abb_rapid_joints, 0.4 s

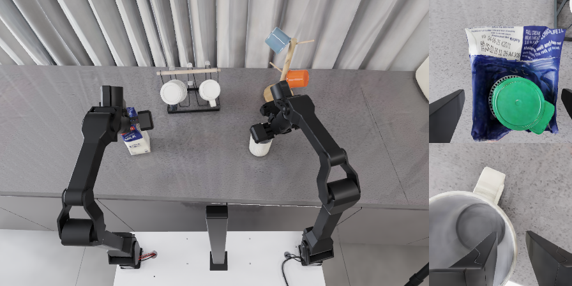R joints 13 104 95 -64 -3 -7, 393 -196 83, 28 12 -95, 36 -93 -1, 25. L joints -3 86 87 -55 -7 -10, 386 304 166, 59 10 -80, 17 -98 0, 86. Camera -136 3 870, 53 1 -85, -1 -100 -2
T_ROB_R: MoveAbsJ [13.4,104.3,95.0,-63.6,-2.7,-7.2], vmax, fine, tool0;
T_ROB_R: g_MoveTo 25.0;
T_ROB_L: MoveAbsJ [-2.7,86.1,86.7,-54.7,-7.5,-10.2], vmax, fine, tool0;
T_ROB_L: g_MoveTo 85.8;

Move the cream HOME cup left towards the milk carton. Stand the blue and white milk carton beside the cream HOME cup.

T_ROB_R: MoveAbsJ [13.6,105.0,93.8,-62.1,-2.5,-7.2], vmax, fine, tool0;
T_ROB_R: g_MoveTo 0.0;
T_ROB_L: MoveAbsJ [-2.3,87.4,84.4,-52.0,-7.1,-10.1], vmax, fine, tool0;
T_ROB_L: g_MoveTo 50.4;
